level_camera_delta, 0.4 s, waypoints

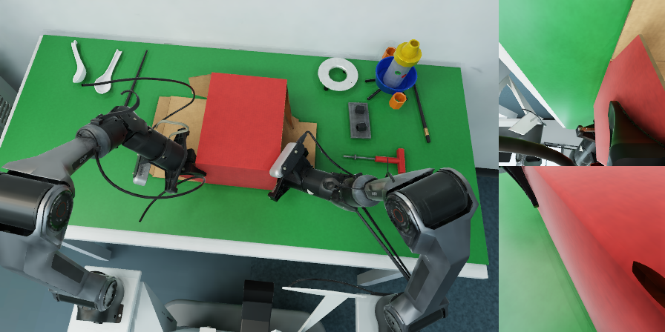R 44 824 336, -74 48 47, 54 1 84, 0. L -108 786 306, 59 80 -8, 11 1 99, 3. Camera 861, 0 93 38, 100 0 0

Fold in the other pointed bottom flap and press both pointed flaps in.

R536496497502499501500 L499502499499501500497
